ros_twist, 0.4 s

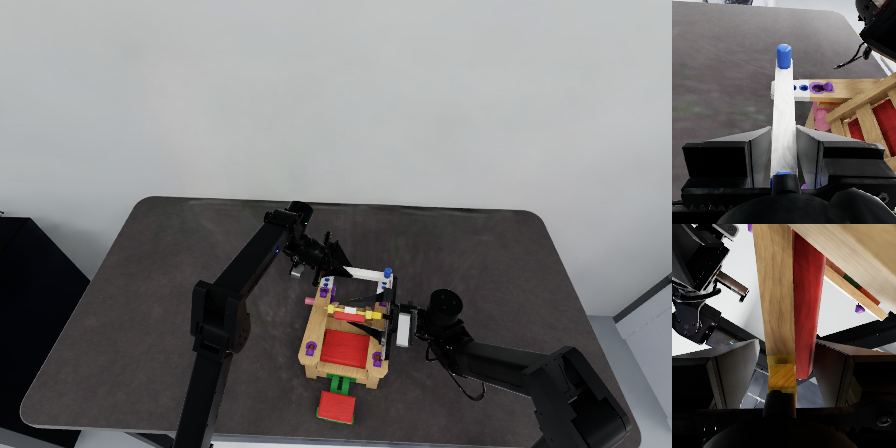R 299 7 194, 11 99 -1, -87 9 -48, 41. L 434 15 148, -16 -85 -51, -99 12 10, 20. Camera -55 41 886, 66 1 -75, 4 -100 2

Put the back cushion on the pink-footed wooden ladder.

right_twist: {linear: {x: 0.000, y: 0.000, z: 0.000}, angular: {x: 0.00, y: 0.00, z: 0.00}}
right_gripper: {position: 0.041}
left_twist: {linear: {x: 0.007, y: -0.003, z: -0.001}, angular: {x: -0.01, y: 0.01, z: 0.00}}
left_gripper: {position: 0.000}
